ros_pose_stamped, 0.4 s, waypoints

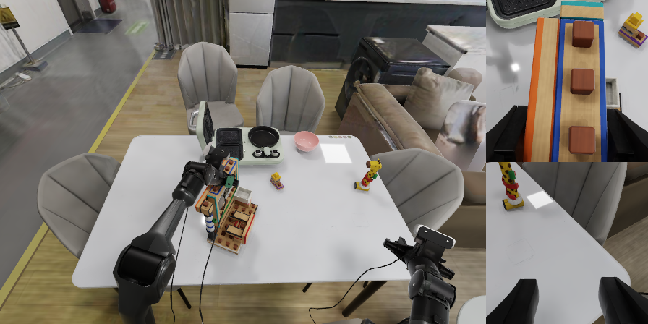R 202 -431 227, 66 -49 -57, -58 -81 2, 43. L 466 121 224, 57 -25 -79, -38 -92 1, 47. Camera -74 79 875, 69 -4 -73, -3 -100 2
right_pose: {position: {x: 0.2024, y: -0.4306, z: 0.2266}, orientation: {x: 0.845, y: -0.266, z: 0.439, w: 0.153}}
right_gripper: {position: 0.0430}
left_pose: {position: {x: 0.4656, y: 0.1213, z: 0.2240}, orientation: {x: 0.927, y: -0.183, z: 0.320, w: 0.070}}
left_gripper: {position: 0.0475}

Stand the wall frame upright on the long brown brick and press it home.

right_pose: {position: {x: 0.2023, y: -0.4309, z: 0.2270}, orientation: {x: 0.848, y: -0.262, z: 0.436, w: 0.149}}
right_gripper: {position: 0.0434}
left_pose: {position: {x: 0.4498, y: 0.1277, z: 0.1920}, orientation: {x: 0.937, y: -0.188, z: 0.287, w: 0.062}}
left_gripper: {position: 0.0331}
